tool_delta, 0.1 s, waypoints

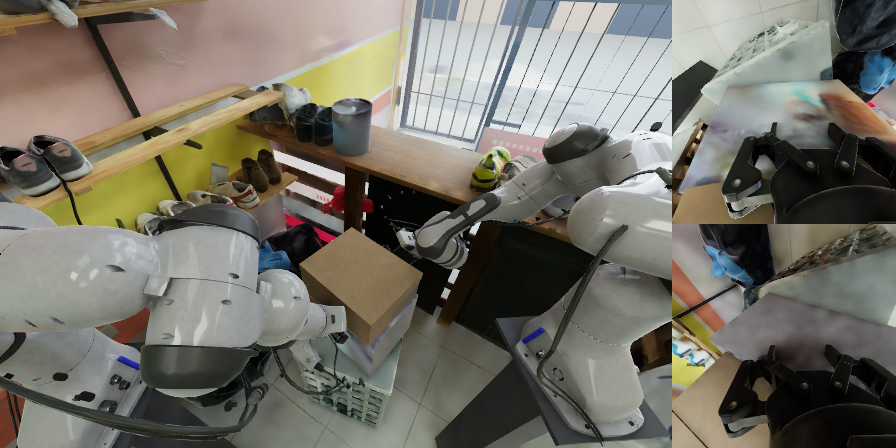R 137 875 641, -66 74 -11, 63 47 -61, 88. L -32 869 454, 23 88 42, -71 -14 69, 88. Camera 624, -2 69 73, 100 2 0

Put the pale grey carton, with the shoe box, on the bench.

R486502504499498501499 L492501505501500501499
